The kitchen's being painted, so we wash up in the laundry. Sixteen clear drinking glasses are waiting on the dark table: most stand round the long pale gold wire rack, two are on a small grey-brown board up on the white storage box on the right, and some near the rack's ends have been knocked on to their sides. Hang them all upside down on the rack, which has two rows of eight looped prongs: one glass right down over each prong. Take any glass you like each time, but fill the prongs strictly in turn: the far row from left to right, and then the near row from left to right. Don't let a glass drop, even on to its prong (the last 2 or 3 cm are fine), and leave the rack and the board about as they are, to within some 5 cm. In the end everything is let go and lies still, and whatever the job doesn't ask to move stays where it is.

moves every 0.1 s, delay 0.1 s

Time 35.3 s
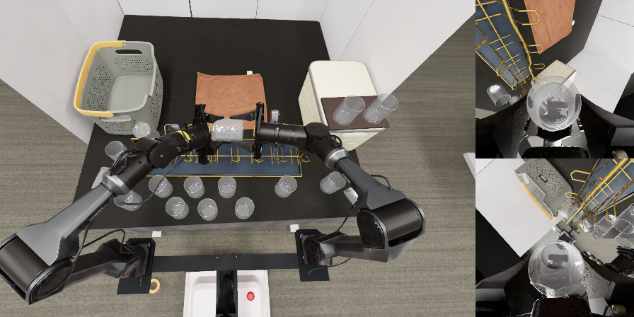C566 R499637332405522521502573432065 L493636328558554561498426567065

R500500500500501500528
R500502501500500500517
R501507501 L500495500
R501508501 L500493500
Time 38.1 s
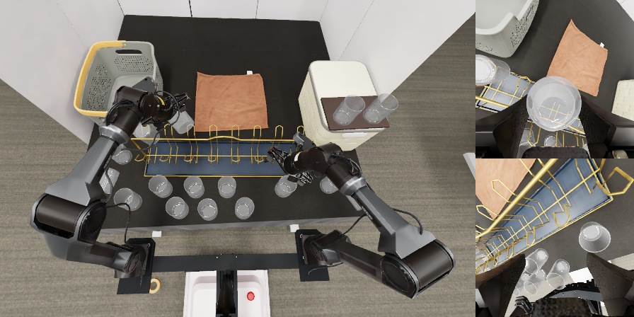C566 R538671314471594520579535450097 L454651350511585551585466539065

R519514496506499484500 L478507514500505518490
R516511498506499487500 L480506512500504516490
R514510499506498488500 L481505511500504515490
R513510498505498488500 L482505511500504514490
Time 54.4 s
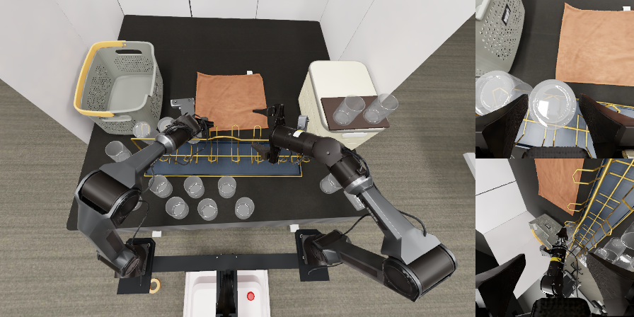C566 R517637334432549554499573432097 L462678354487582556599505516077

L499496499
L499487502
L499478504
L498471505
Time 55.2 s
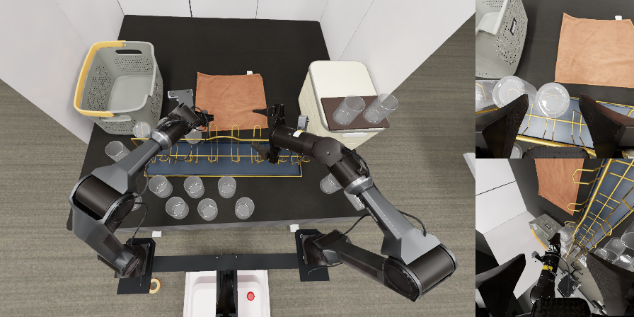C566 R517637334432549554499573432097 L463667353487582555599505516077

L506500455494497498510
L505507454493496498500
L506510454493496498500
L506511453494496498500
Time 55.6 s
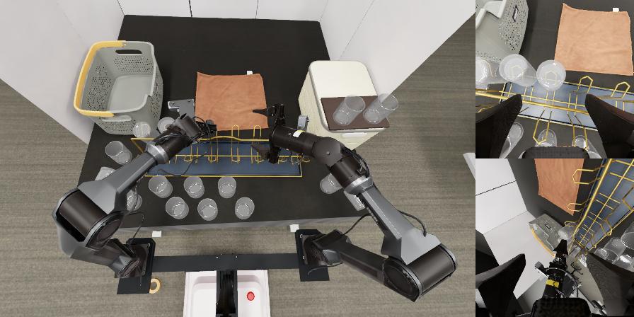C566 R517637334432549554499573432097 L467664338488585552598503518097

L507513454494496499500
L507515454494496499500
L507517456494496499500
L506518456494496500500
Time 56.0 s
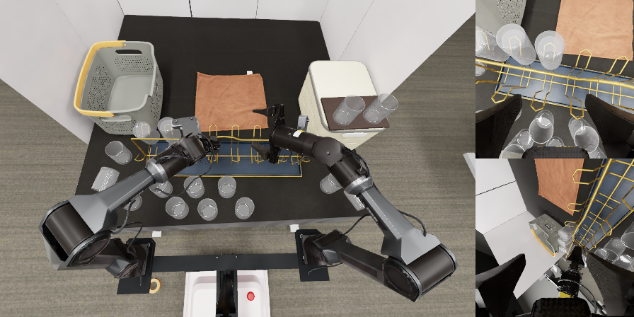C566 R517637334432549554499573432097 L471667324489587548598501520097

L506518456494496500500
L505518456494496500500
L505519457494496500500
L505520457494495500500
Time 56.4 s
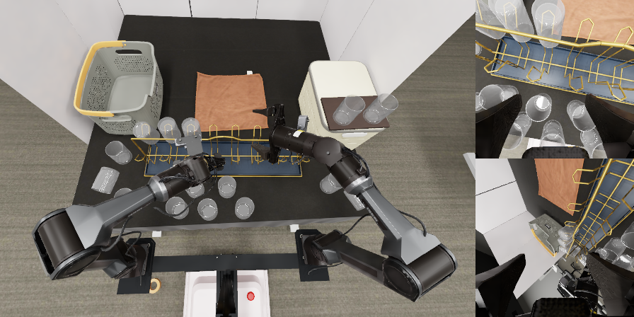C566 R517637334432549554499573432097 L475671310490589544598500522097

L505520456494495500500
L504520456495495500500
L502519458495496500500
L501517463495496500500
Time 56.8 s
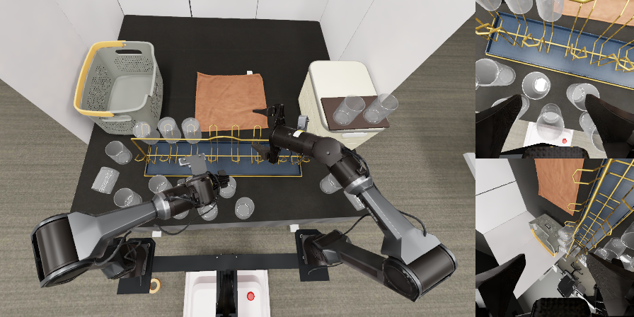C566 R517637334432549554499573432097 L478676299491591541597499524097

L500515470496497501500
L500512475496497501500
L500510479497497501500
L499509482497497501500
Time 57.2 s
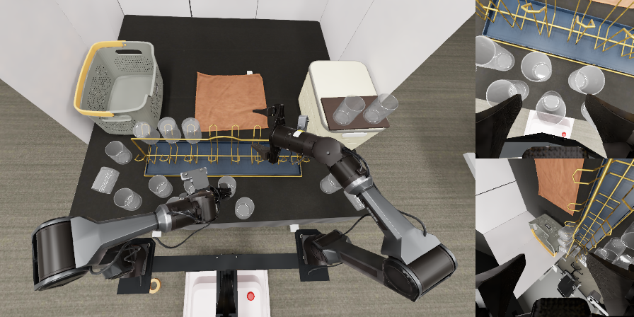C566 R517637334432549554499573432097 L481680288491592538597499526097

L497509485497497501500
L497509487497498501500
L497508488497498501500
L498507488498498501500
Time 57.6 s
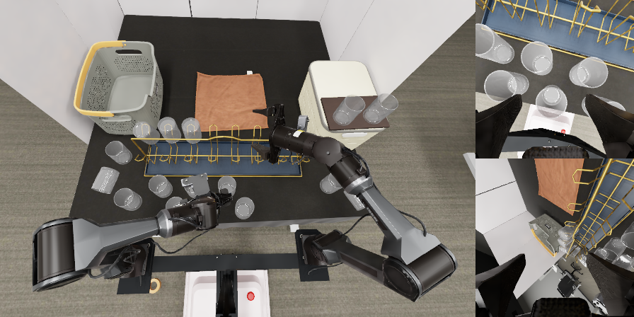C566 R517637334432549554499573432097 L481682284491593536596499527097

L498507488498498501500
L498506490
L497505493
L497505495
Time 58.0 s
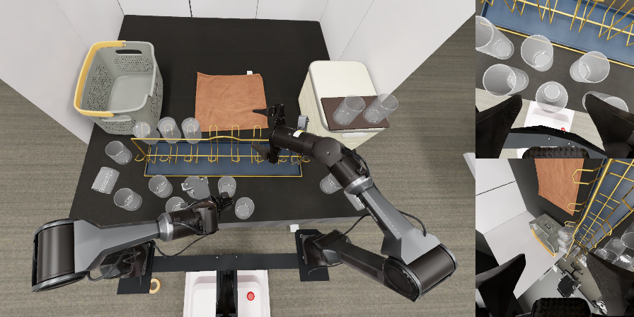C566 R517637334432549554499573432097 L482683281491593536596499528097

L497505496
L497504496
L497504497
L497504497
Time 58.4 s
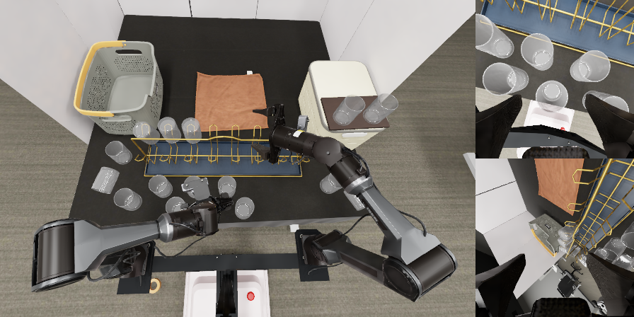C566 R517637334432549554499573432097 L482683281491593536596499528097

L497503498
L498502499
hold
hold
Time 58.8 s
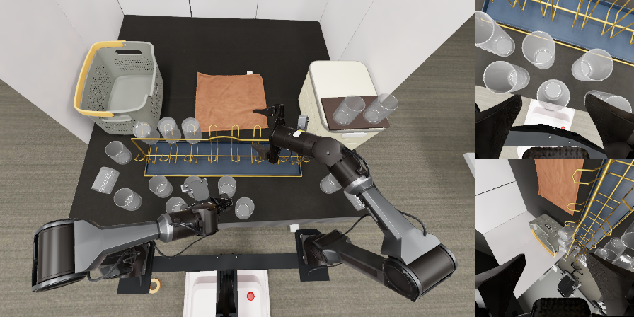C566 R517637334432549554499573432097 L481683280490593535596499529097

hold
L499512501
L499523501
L500531502
L502534504
L503530504
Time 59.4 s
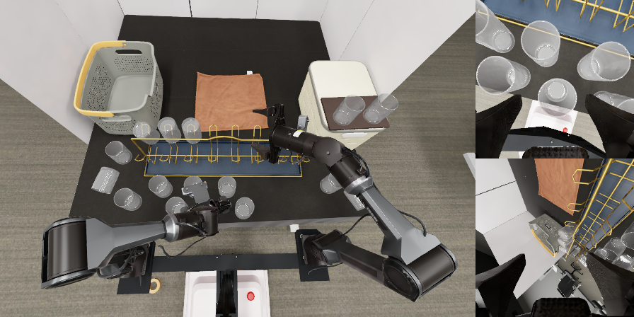C566 R517637334432549554499573432097 L480691279488594533596502529097

L503526504
L503519504
L503513504
L502507504501501499460
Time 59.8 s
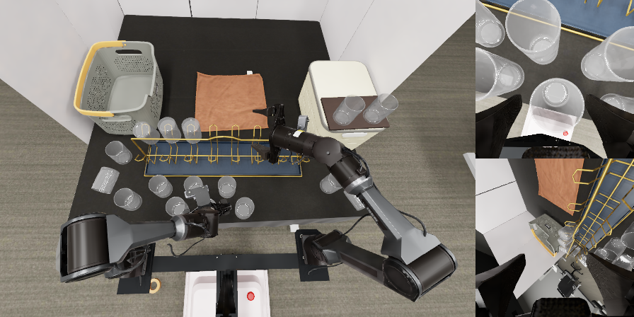C566 R517637334432549554499573432097 L481700280489594533596501529097

L501503504501501499460
L501501504501501500474
L500500503500501500490
L500500503500501500490
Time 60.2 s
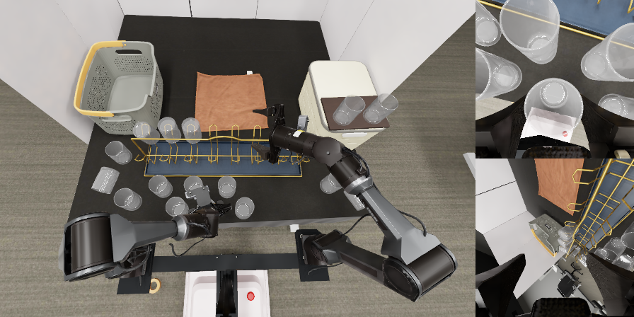C566 R517637334432549554499573432097 L481701280489594534596501529068

L500500503501501500490
L501491503
L501482502
L501469504499500498490
L502458505499499495490
L504450510497497488490
L504446514495496483490
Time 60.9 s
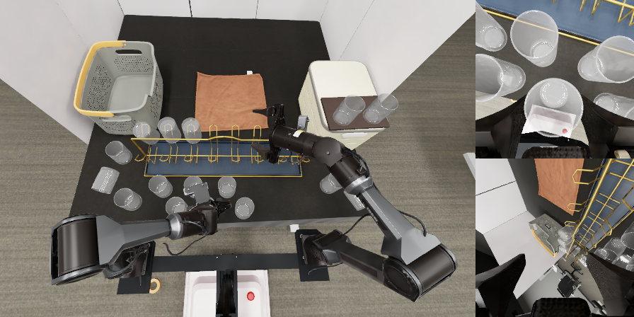C566 R517637334432549554499573432097 L481693281491594533596499529068

L504448517494495480490
L505451518493495478490
L506455518494495476490
L508457519494495475490
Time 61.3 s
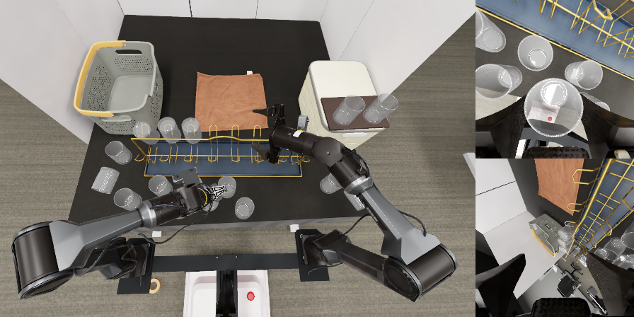C566 R517637334432549554499573432097 L480679287508596526591483537068

L509458520495495475490
L512458522497495474490
L513458524498494473490
L513457526499494472490
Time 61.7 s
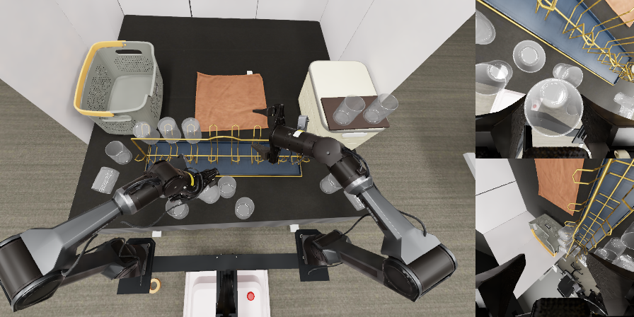C566 R517637334432549554499573432097 L480670292528594518582467547068

L513457528500494472490
L513457528501494472490
L513457529501494472490
L512457530501494473490
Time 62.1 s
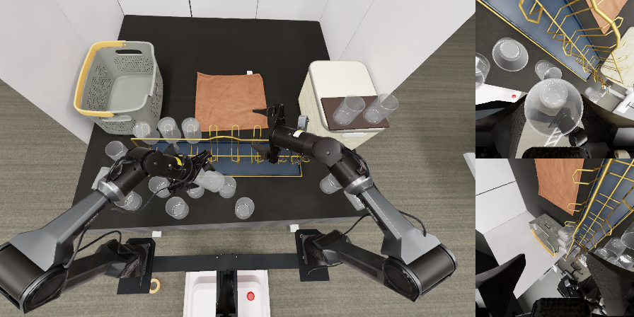C566 R517637334432549554499573432097 L482662300550585517566450555068

L511459530500495473490
L510461529499495473490
L510462527500495473490
L511462527500495473490
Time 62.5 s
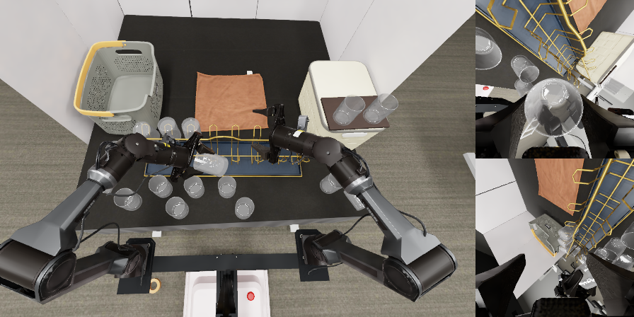C566 R517637334432549554499573432097 L483654310569570520547437562068

L511461527500495473490
L512461527500496473490
L514461527501496472490
L517460527501495472490
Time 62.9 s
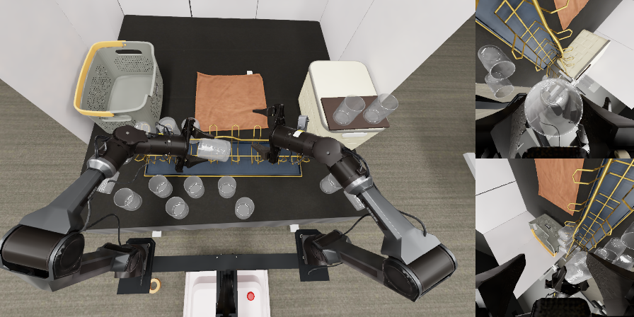C566 R517637334432549554499573432097 L484648318581554523527431567068

L518464521502497478490
L517469514503498484490
L516472508504499488490
L514474505504500490490
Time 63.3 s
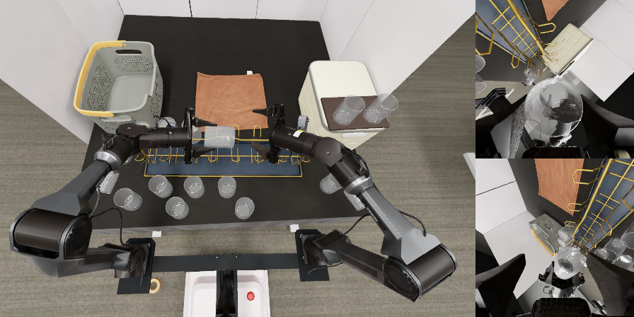C566 R517637334432549554499573432097 L488644326589537528508429570068

L514476504504500491490
L513476505504500492490
L513476505504500492490
L512476504504500492490
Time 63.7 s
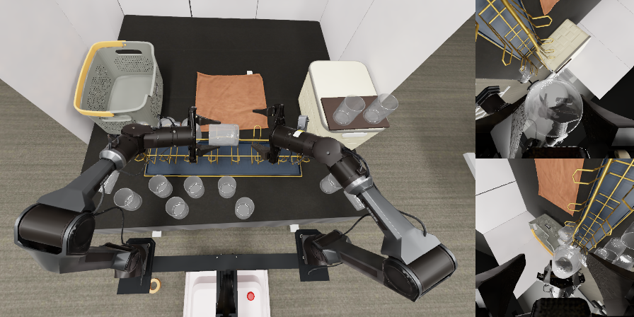C566 R517637334432549554499573432097 L491642327590532528503429570068

L509477503504500493490
L507478502505500494490
L505478501505500495490
L505478501505500495490
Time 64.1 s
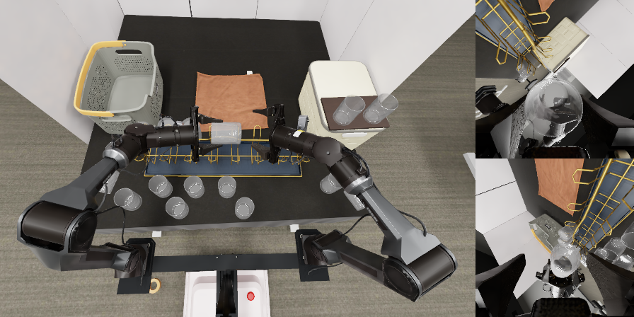C566 R517637334432549554499573432097 L493642328591530529502429570068

L504479500504501495490
L504478500504501495490
L504481499504501496490
L503486498503501497490
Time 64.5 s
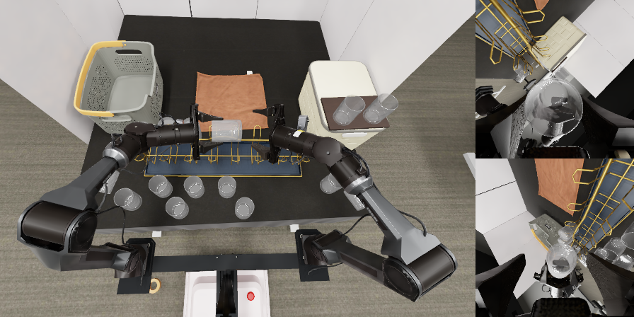C566 R517637334432549554499573432097 L493640329591529530500428569068

L502491496502501498490
L501494497
L500497498
hold
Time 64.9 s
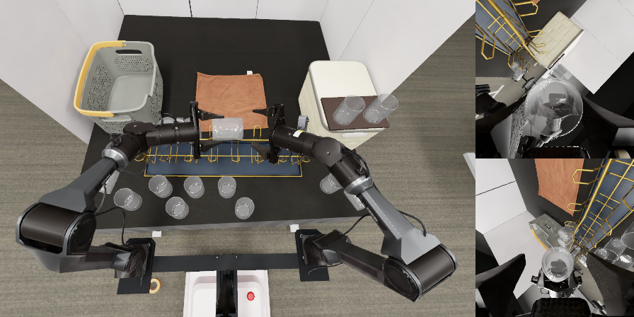C566 R517637334432549554499573432097 L494637329592525530499426567068

hold
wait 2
R487502502
R475505503500501499500
R467506505
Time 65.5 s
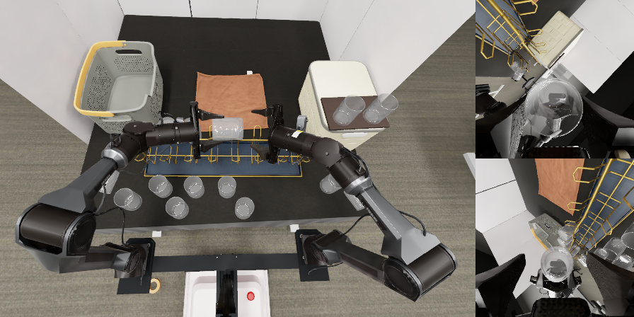C566 R515637333432550554500574433097 L494637328592525530499426567068

R466505507
R472501507
R478499506
R487499504500502501460
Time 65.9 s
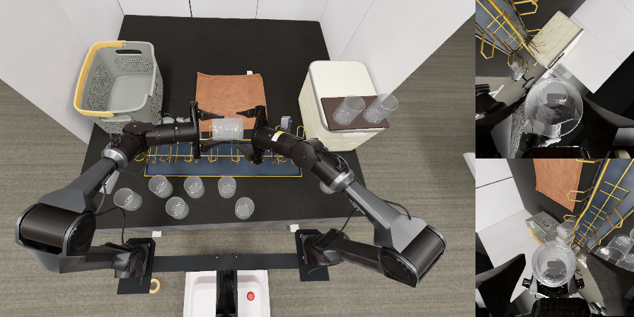C566 R505639333433551554501573432097 L494637328592525530499426567068

R493499504500501501460
R497499504500501501474
R497500503500501501490
R497500503500500501490
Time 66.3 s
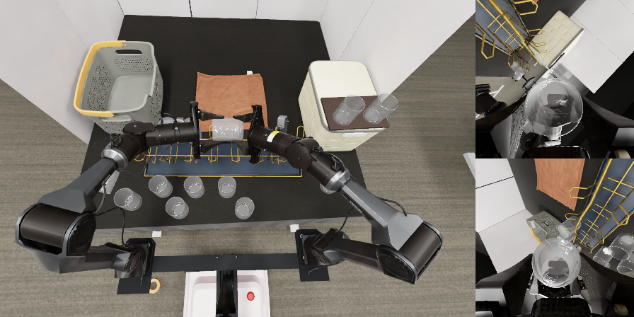C566 R503639334433550555500574433067 L494637328592525530499426567068

R497501503500501501490
R498501503 L500501501499500500526
R498500502 L500501500499500500526
L501501500499500500516
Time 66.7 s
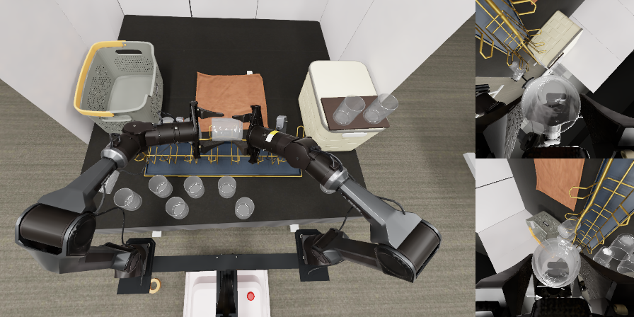C566 R503640334434551555500573432067 L494635328592524530498425566083

R501493500 L500506500
R501492500 L500507500
R501493501 L500506500
R501493500 L500506500
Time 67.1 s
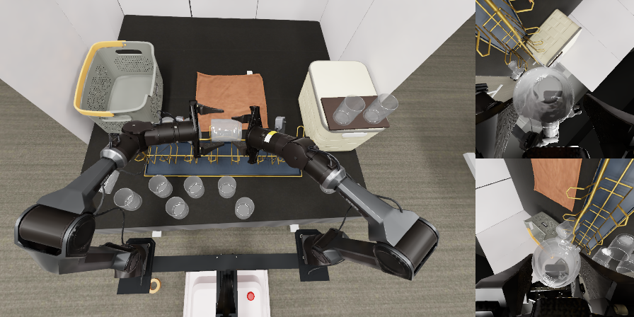C566 R502641334434552554500573431067 L494635328592524530497425566091

R509494500 L491505500
R517495500 L482505500
R524498501501498498490 L472507499499500502500
R527502502501496497490 L464508498499500504500
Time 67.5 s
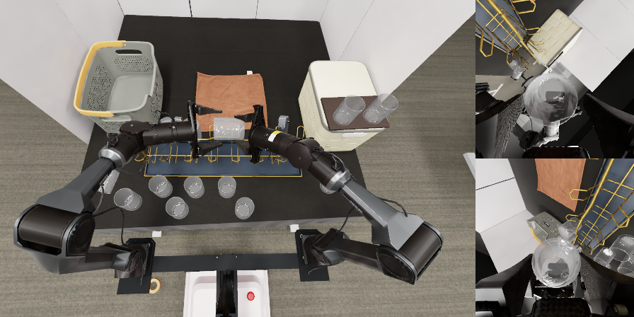C566 R505639335434550556499574433067 L491635328592524530498426567091

R519504503503492493490 L461512494499499508500
R510504505505489490490 L460516489499499512500
R503503505505489491490 L465517489498499512500
R497503508505488490490 L465520487498499514507
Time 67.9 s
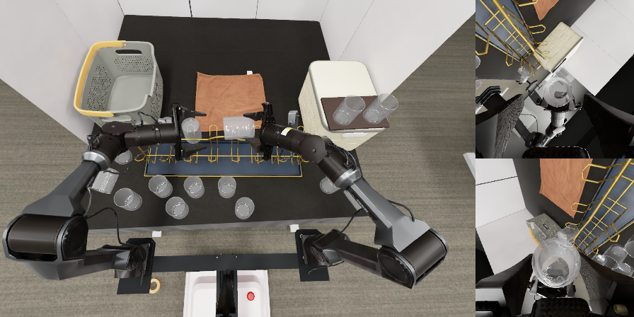C566 R511639336433551554508577437067 L481638327590530530502426567091

R493505511505488489490 L464524485497498517507
R492505510504489490490 L469522486497498515500
R491506510505488489490 L468523485497498517500
R490506511506487487490 L467525484496498518500
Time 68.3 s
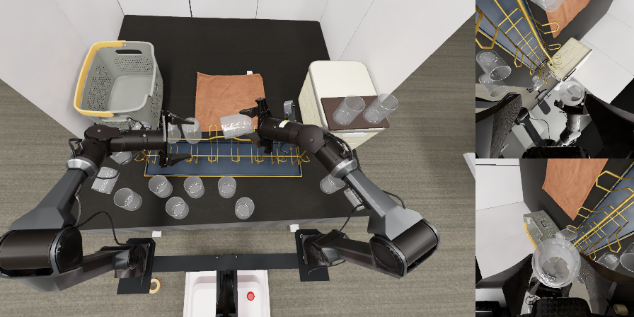C566 R509639340433555550525580446067 L469644322583547531514430570098

R492506509505488489490 L471521486497498515500
R491506510506487489490 L470522485496498516500
R489507510506486488490 L467524484496498518500
R490506509505488489490 L471521486497498516500
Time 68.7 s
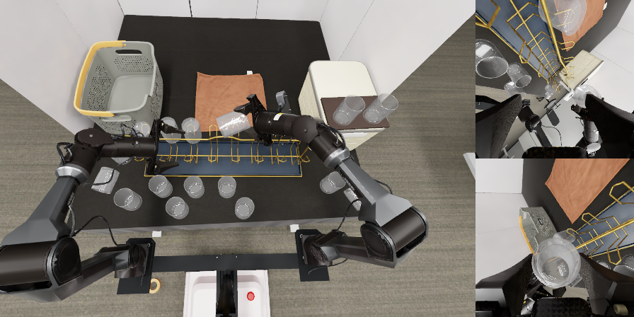C566 R506639343433558547538581455067 L462650318575560530523435572098

R489507509506488489490 L469522485496498516500
R488507509506487488490 L466523484496497518500
R488506507505488489490 L470519487496497515500
R488507507505487489490 L468520486496497517500
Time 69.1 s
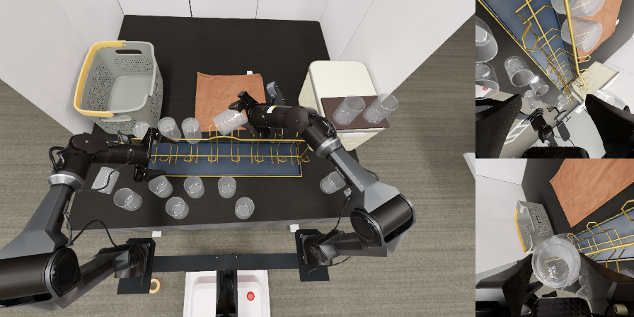C566 R502640347435562543554578468067 L452657312560575528535444575098

R488507509506486488490 L464522485496497518500
R489507507506487489490 L469519486497498516500
R489507507506487489490 L467520486497498517500
R488508508507486488490 L464521485497497518500
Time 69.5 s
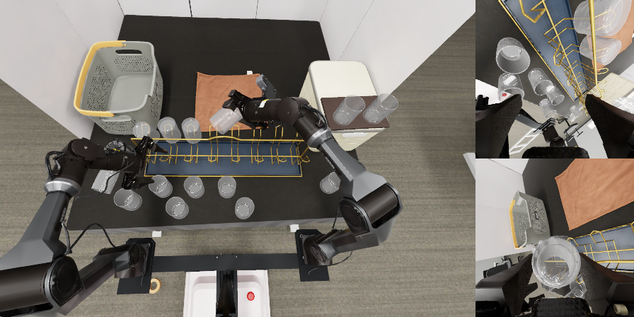C566 R498641350437566540565574482067 L443663307546585524544454578098

R489507507506488489490 L468518488497497516500
R489508507506488489490 L465519488498497517500
R488508508506487488490 L462520487498497518500
R490508507505488489490 L467517489498497516500
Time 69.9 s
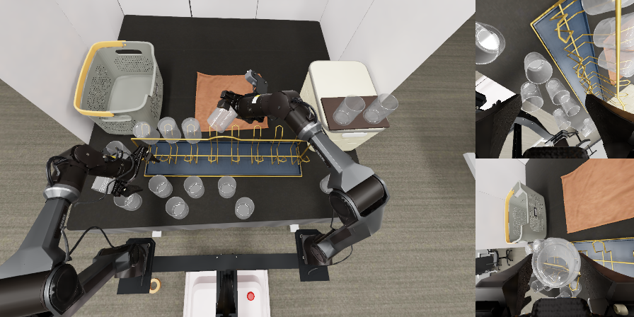C566 R493643353439569538574567497067 L434669301531593520550466580098

R490509507506487489490 L465517488498498517500
R489510507507486488490 L462518487498498518500
R490508506506488489490 L466516489498498516500
R490509506506488489490 L464517488498498517500
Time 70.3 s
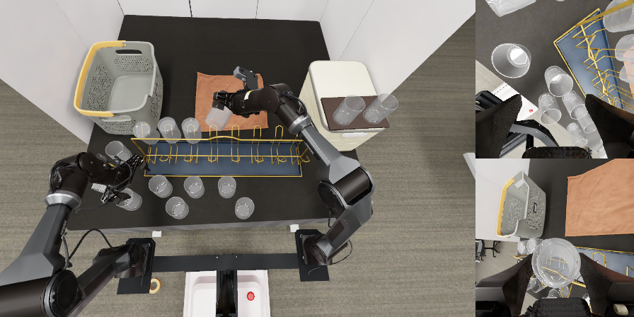C566 R489645356442573537581558512067 L425675296514598516554479581098

R489510507507487488490 L462517487498498519500
R491510506506488489490 L466515488499498517500
R490511505506487488490 L467513489499498516500
R490511505506487488490 L470512491499499514500
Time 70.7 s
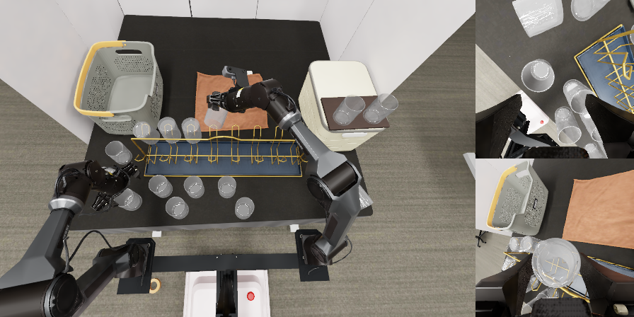C566 R485647359446576536584547527067 L415680291497599511556492583098

R491510505506488489490 L473510492499499512500
R491512505506488489490 L482506496500500508500
R491512505506489489490 L489503499501499505500
R492511504506490490490 L493501501502499503500
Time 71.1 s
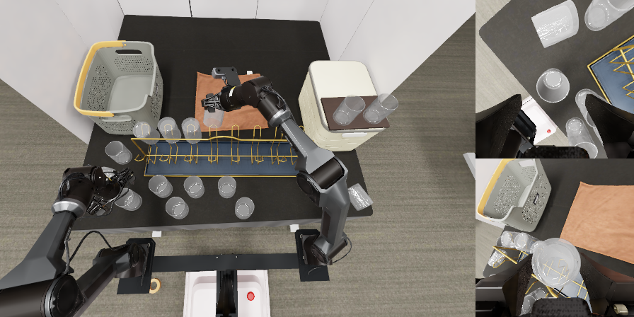C566 R481650361449578536584536541067 L409683288486599509556500583098

R495510502504492492490 L495501501
R496508502503493493490 L495501501
R496507502503493494490 L496501501
R496508501503493494490 L496500501
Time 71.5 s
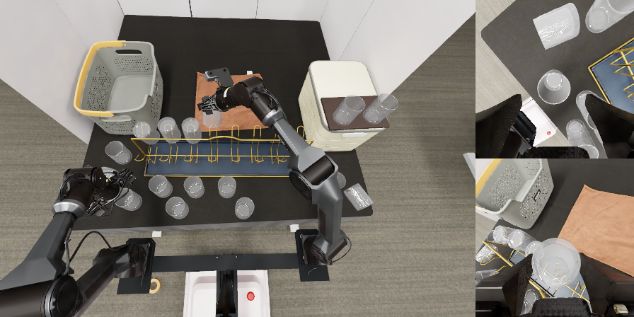C566 R479653362452580536583527549067 L408683288485598510556500583098

R496509501503493494490 L497500501
R496508501502494494490
R498506500501496496490
R500504498500498497490
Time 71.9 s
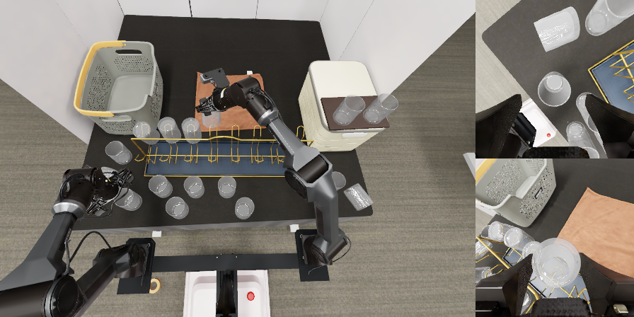C566 R477655363454581537581521555067 L407683288484598510555500583098

R501502498
R501502498
R501502498
R501502498
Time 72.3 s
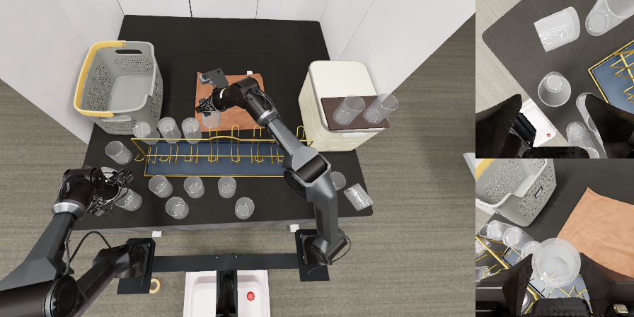C566 R477655363454581537581520556067 L407683288484598510555500583098

R501502498
hold
hold
hold
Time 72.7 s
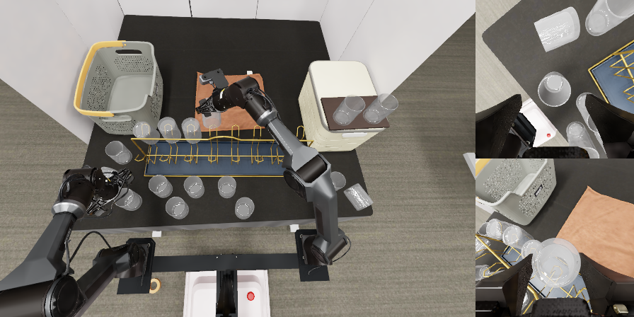C566 R477656362455581536580520556067 L407683288484598510555500583098

hold
R501514497 L500511501
R501526494501500501490 L499522502
R501536492 L499531503
R501536492504500503490 L498535503
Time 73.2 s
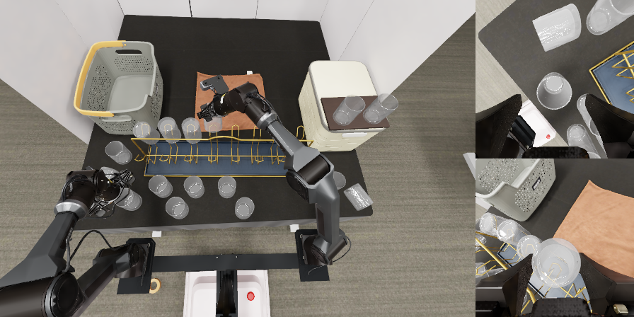C566 R478663360456583535581519556067 L407687289484598511555500583098

R499520495504500503490 L499524503
R498515495504501504490 L499520502
R497514494503501504490 L500520501
R497513494502501503490 L500519500
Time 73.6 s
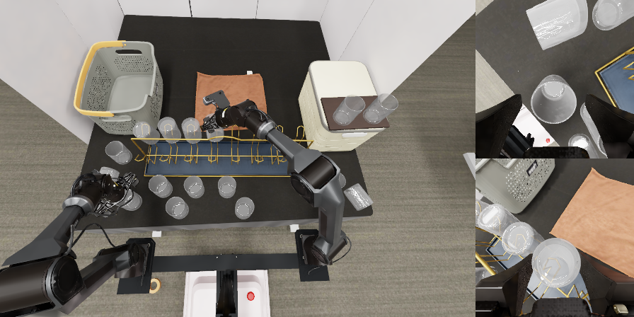C566 R479674358456582537580517557067 L407695289484598511555500583098

R497510495501501503490 L500516500
R498503497501501503514 L500510501499500500460
R498498499501501503511 L500506500499500500460
R499497499501501502506 L500503499499500500473
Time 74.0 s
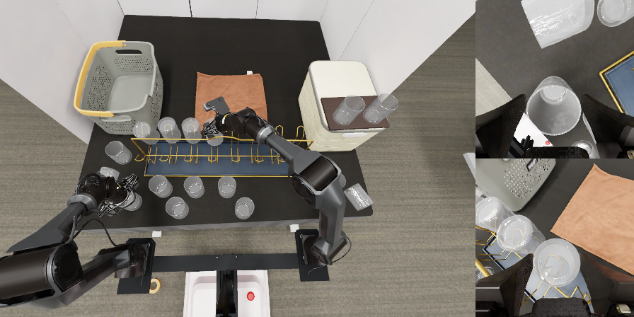C566 R479678356455581538580518557071 L407699289484598511555500583084

R501503497 L501502499499500499492
R501506497 L501502499499500499492
R502508496 L501503499498501500492
R502498500 L501493499
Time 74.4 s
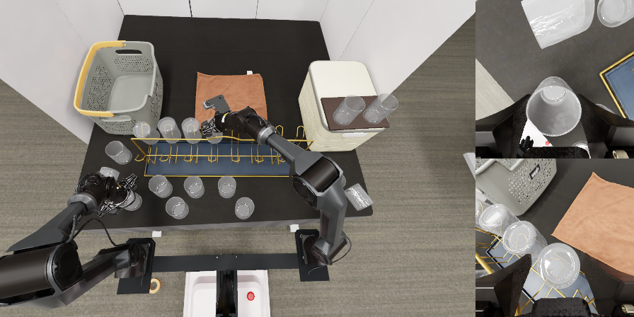C566 R478675357454579540580518557078 L407700289483598511555500583066

R502487503 L501484499
R502476506 L503472501500500498490
R503471508498501501500 L505461505502500497490
R510469505494504505500 L514450511505499494490
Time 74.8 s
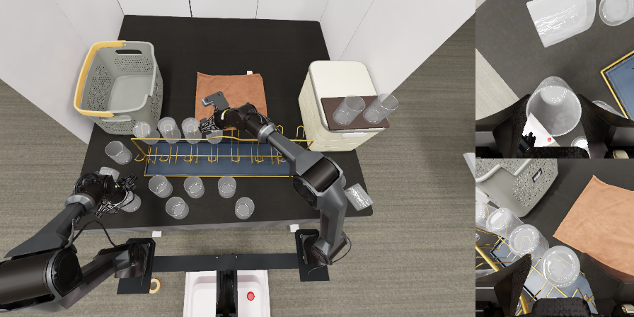C566 R477670357453579539579518558078 L407696288484598509555501583066

R517471503491507508500 L521443513507499491490
R520477499489509510521 L527447514508499489490
R518481496489509511521 L530453514508500488490
R517484494489509511510 L531458514507500487490
